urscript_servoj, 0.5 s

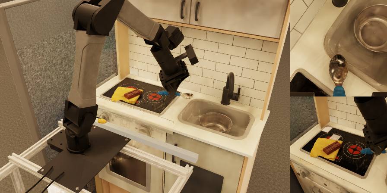R joints -14 106 69 -27 15 40, 385 -110 125, 35 -35 -87, -82 -56 -10, 20. Camera -469 -504 668, 74 44 -51, 51 -86 0
servoj([-0.2357, 1.8510, 1.1968, -0.4673, 0.2661, 0.7047])
rq_move(187)

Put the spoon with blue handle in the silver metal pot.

servoj([-0.5015, 1.9241, 1.3309, -0.6260, -0.0041, 0.8799])
rq_move(202)
